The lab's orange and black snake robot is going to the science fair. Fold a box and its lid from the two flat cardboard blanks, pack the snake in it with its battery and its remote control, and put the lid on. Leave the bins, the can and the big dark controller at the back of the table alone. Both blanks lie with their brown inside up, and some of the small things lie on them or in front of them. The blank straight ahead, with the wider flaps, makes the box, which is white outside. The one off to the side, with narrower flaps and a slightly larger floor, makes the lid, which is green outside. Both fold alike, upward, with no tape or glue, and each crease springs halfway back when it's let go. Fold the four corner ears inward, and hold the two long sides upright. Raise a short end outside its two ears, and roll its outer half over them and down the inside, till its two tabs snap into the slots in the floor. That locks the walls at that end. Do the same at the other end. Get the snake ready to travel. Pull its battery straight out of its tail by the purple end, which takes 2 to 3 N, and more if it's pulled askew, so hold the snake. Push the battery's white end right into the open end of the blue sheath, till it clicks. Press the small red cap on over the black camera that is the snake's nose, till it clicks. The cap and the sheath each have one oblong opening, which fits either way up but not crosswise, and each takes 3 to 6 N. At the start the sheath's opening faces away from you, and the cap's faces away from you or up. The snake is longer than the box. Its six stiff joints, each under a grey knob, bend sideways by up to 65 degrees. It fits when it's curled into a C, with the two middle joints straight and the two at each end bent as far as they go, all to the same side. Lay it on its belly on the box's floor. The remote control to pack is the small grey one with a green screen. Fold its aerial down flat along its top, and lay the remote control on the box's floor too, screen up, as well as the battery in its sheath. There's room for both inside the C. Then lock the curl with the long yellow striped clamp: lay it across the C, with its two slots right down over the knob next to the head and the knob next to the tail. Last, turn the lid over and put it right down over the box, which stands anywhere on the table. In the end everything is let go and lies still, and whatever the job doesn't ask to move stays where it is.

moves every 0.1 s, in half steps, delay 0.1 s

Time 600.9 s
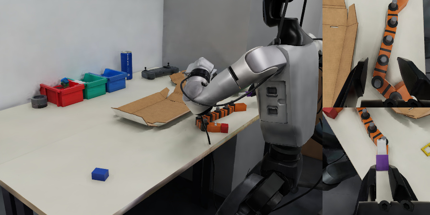C521 R585601562434572479470500595019e650560540 L542602533536575555585499447050e523573466

R454500473496484498490 L450480466510474497500
R456502472496484498490 L449480464512474498500
R451504470496482498490 L444478461512470498500
R456504472497484497490 L449480467512472498500
R456506472496484495490 L449478467513472500500
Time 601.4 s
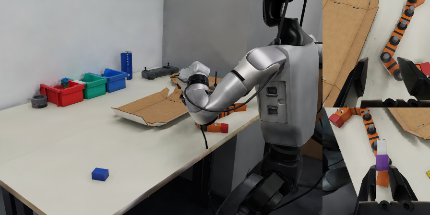C521 R573600557436571471458499591019e643561548 L530600524523572566595499468050e525575452

R451506470497482497490 L442482459510470499500
R458504475497484497490 L448482463510474502500
R459508477496486495490 L449480462510472502500
R454508476496484495490 L447482456510468502500
R459508479499486496490 L454484460508472501500
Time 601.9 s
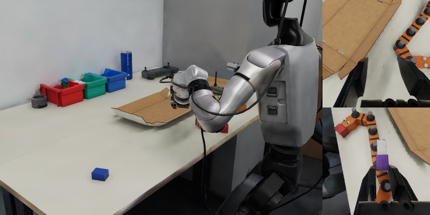C521 R561600551441570461446500584019e634564554 L519599514508568572600498491050e530576443

R459512479500484494490 L451486457507470502500
R452508477500482494490 L449490449506468500500
R457506484500486497490 L457492455504472502500
R457508484500486494490 L459490454504470502500
R449506480500484497490 L454494445504466502500
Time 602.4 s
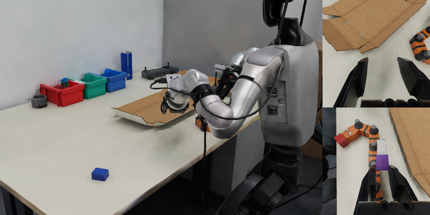C521 R550600545447571453435502576019e621568559 L508598504491566574599498514050e536577436

R455502483502486499490 L464496451503472500500
R457506486502486496490 L463494450501472502500
R446500483502482499490 L460498443501466502500
R452498486503484500490 L468502449500472500500
R477502498503492500490 L466500447500470500500
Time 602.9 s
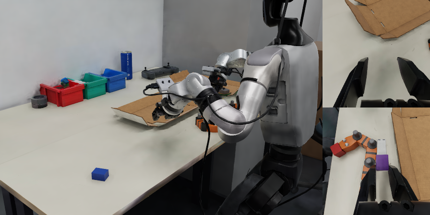C521 R539601540455571446425503566019e608570560 L500598493473566571593497538050e541578432

R493498504 L460502437498466501500
R494492502 L468504446498470501500
R493492501 L465502443498468501500
R493492501 L460502434498464501500
R493490501 L467504442497470500500
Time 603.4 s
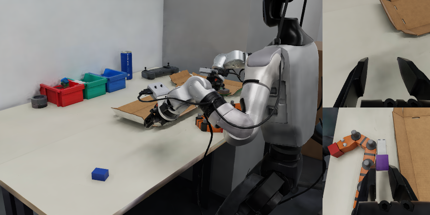C521 R538602540456572445424503565019e605570560 L493599482458566563581496558050e545579431

R496492501 L467504439497468500500
R496494501 L462506433497464500500
R498496501 L468504443497470503500
L467504439496470501500
L463504434497466503500
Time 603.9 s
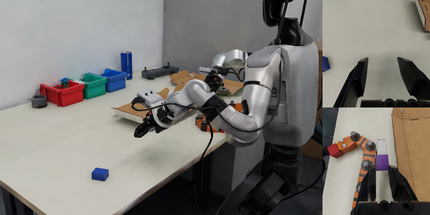C521 R537601540456572446424502564019e605570560 L485600470445566550565496576050e546581431

L468504443497470500500
L467504442498468501500
L462504433497464500500
L468502440496470501500
L471504441496472501500
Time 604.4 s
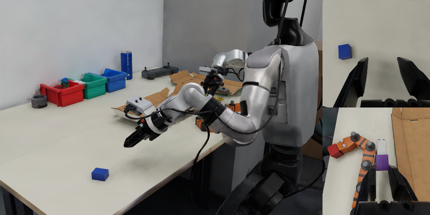C521 R537601540456571446424502565019e605570560 L477601457434567535544496590050e545582433

L470502442496472501500
L467500445497472503500
L479498463497482503500
L483496467496484501500e494490492
L483494470497486503500e494490492
